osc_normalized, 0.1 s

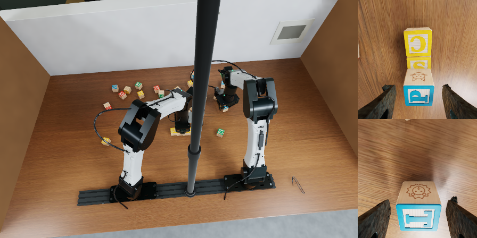R 403 -231 26, 0 0 -100, 30 -95 0, 52. L 280 12 61, -1 0 -100, -100 2 1, 55. Camera -172 47 920, 51 -2 -86, -8 -100 -2

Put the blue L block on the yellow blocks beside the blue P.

[-0.001, 0.000, -0.007, 0.000, 0.001, 0.011, 0.15, 0.000, 0.038, 0.072, 0.013, 0.012, 0.030, -0.11]
